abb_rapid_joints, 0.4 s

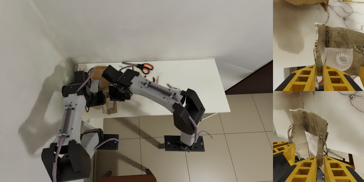R joints 56 110 92 -57 -12 52, 207 141 126, -3 33 -94, 10 -94 -33, 9. L joints 9 65 45 -62 16 -1, 199 217 111, 19 -25 -95, 13 -95 27, 9. Camera -40 38 839, 38 0 -92, 2 -100 1
T_ROB_R: MoveAbsJ [56.0,110.3,91.7,-56.7,-11.6,51.9], vmax, fine, tool0;
T_ROB_R: g_MoveTo 8.8;
T_ROB_L: MoveAbsJ [9.1,64.7,45.3,-62.0,16.3,-0.9], vmax, fine, tool0;
T_ROB_L: g_MoveTo 8.8;

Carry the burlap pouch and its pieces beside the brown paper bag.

T_ROB_R: MoveAbsJ [60.0,122.9,105.9,-60.3,-9.8,54.1], vmax, fine, tool0;
T_ROB_R: g_MoveTo 3.7;
T_ROB_L: MoveAbsJ [26.1,69.5,46.3,-63.7,17.2,16.4], vmax, fine, tool0;
T_ROB_L: g_MoveTo 3.3;
